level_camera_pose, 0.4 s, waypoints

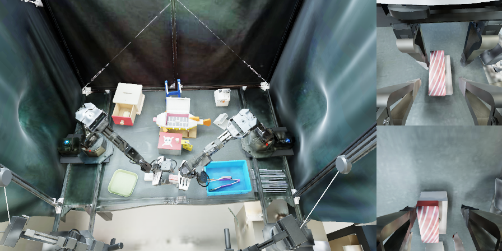R -30 1316 473, -21 98 1, -13 -1 -99, 58. L -70 1303 489, 71 70 -10, -14 1 -99, 58. Camera 1340, 1 85 53, 100 -1 0
R493829368479598501487499401058 L482826372571570490486501401058

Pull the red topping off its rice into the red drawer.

R493832370481598502486500401058 L483825372572569491487500401058
